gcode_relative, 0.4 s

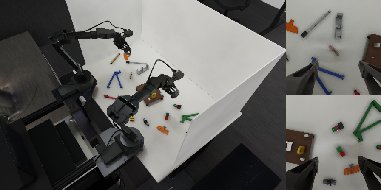R 347 -236 270, 40 4 -91, 2 -100 -3, 67. L 343 229 272, 42 -2 -91, 3 -100 3, 67. Camera -222 -696 1231, 36 46 -81, 79 -61 0

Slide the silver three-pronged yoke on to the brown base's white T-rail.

T1 G91 G1 X-0.3 Y1.0 Z-1.4 A-0.2 B0.2 C0.2 S67.2
T2 G91 G1 X5.1 Y-0.4 Z-5.6 A-1.3 B1.2 C2.1 S30.3
